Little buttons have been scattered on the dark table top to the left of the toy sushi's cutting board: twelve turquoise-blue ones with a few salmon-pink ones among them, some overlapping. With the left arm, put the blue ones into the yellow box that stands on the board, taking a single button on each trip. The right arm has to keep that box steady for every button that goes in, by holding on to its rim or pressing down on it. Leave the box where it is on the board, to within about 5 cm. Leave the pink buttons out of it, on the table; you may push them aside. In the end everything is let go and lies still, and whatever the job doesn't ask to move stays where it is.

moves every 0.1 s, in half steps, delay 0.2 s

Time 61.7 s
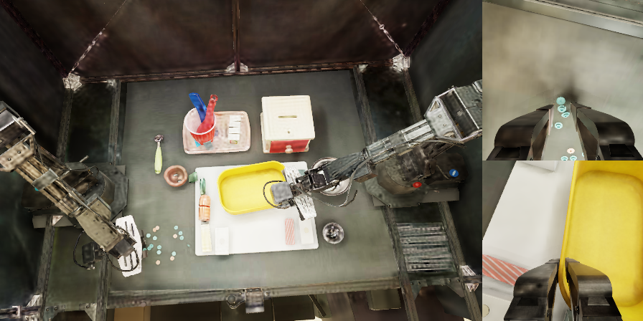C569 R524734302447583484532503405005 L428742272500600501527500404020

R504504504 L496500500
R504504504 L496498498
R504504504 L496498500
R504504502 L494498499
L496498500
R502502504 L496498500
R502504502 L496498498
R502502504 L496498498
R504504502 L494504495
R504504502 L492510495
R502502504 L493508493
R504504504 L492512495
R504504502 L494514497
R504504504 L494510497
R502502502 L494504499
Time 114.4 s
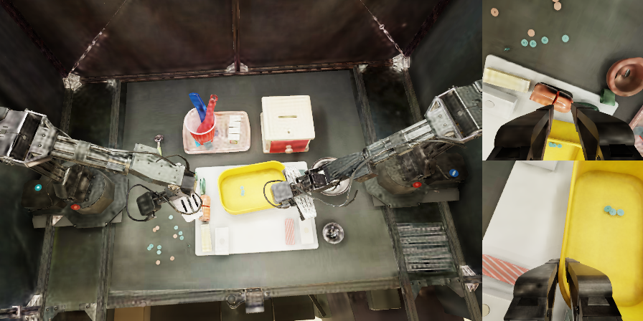C569 R524734302446583484532502405005 L459722301497600501540502409020

L436538476500510500500
L443552481500510500500
L451554482500510500500
L467536487500506500500
L481536492500506502500
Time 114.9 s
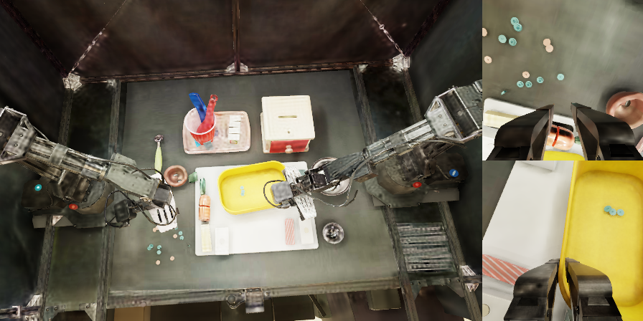C569 R524734302446583484532502405005 L447730297497600501533502406020

L490538495
L492542497500506502500
L494538495500506502500
L492534495500506502500
L492528497
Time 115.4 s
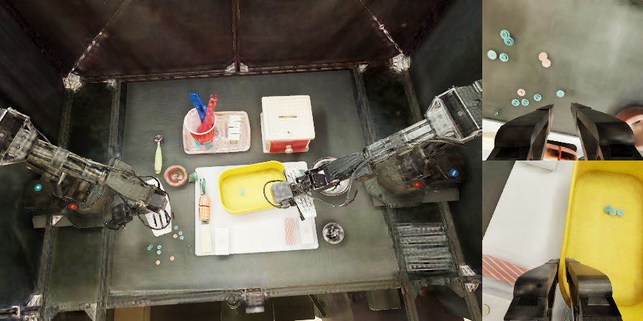C569 R524734302446583484532502405005 L445737296498600501531501405020

L492526497
L492524497502504504500
L494524497
L492522497502504504500
L494518497
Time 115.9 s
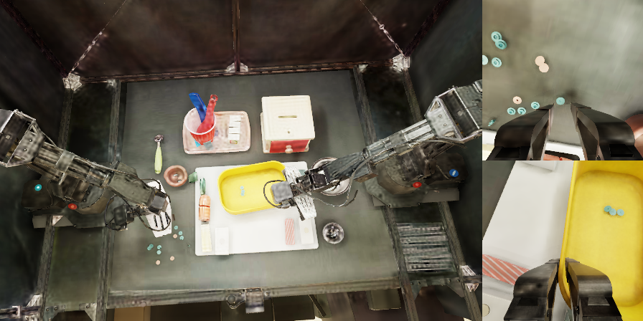C569 R524734302446583484532502405005 L444741296498600501529501404020

L494512499
L494510499
L494508499
L494508499
L494508499
L496506498
L494508499
L496506498
L496506498
L494508499
L494506497
L494508497
L496512496
L496518496
L496520496
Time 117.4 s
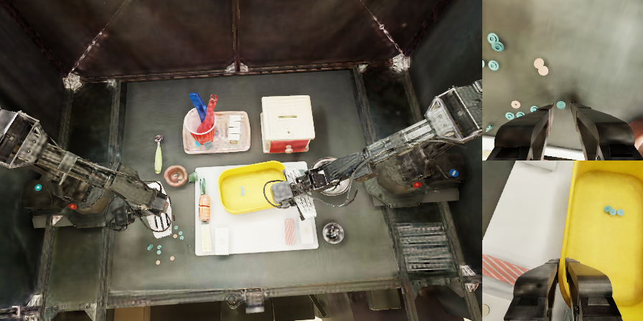C569 R524734302446583484532502405005 L444742296498600501529501404020

L498522498
L494518497
L494514499
L494512497
L494512499
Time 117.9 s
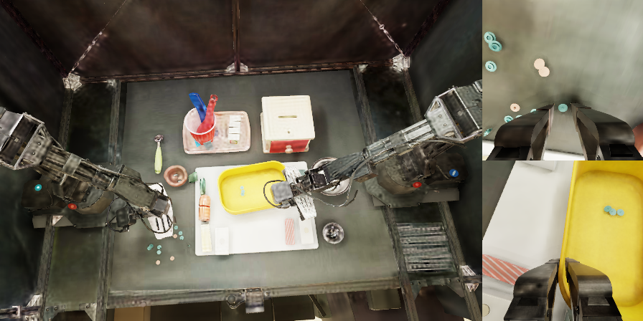C569 R524734302446583484532502405005 L445744295498600501528501404020

L494510497
L494512497
L494512499
L494512497
L494512499
L494510499
L494510497
L492512499
L494512499
L494512497
L494510499502502502481
L494512499502502502481
L494512497500502504491
L494510497500502504491
L494510497500500504491
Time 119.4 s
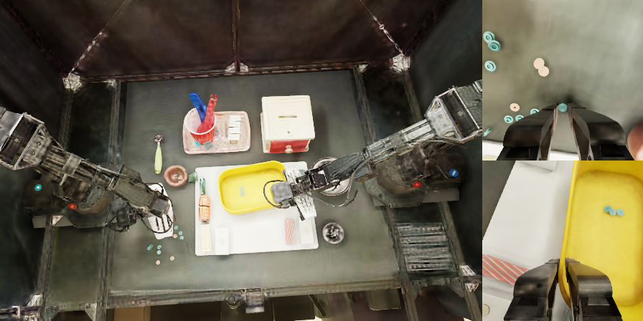C569 R524734302446583484532502405005 L445744295498600501528502404010

L496476498500490504491
L498442498500478504491
L524410502500472500491
L547398508500470498491
L565416516500474498491
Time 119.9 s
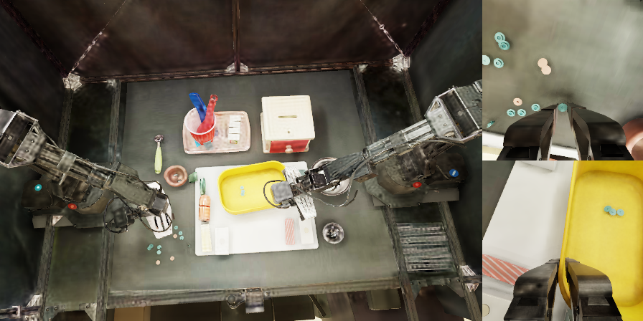C569 R524734302446583484532502405005 L445736295497600501536502407010

L571438520502476500491
L573454520500478500491
L577472521500478500491
L582484521500478500491
L584492523500478500491
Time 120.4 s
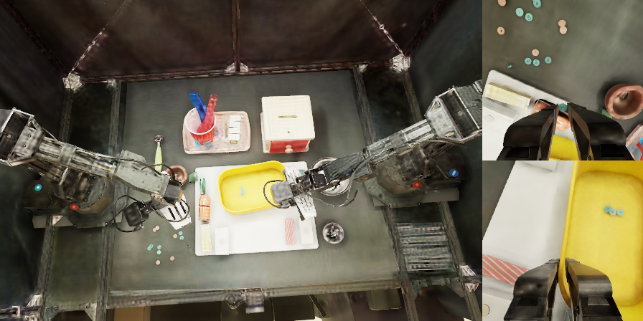C569 R524734302446583484532502405005 L459722299497600501552502415010

L586496522500478500491
L586500522500478500491
L586500524500478498491
L586502524500480498491
L586504526500480500491
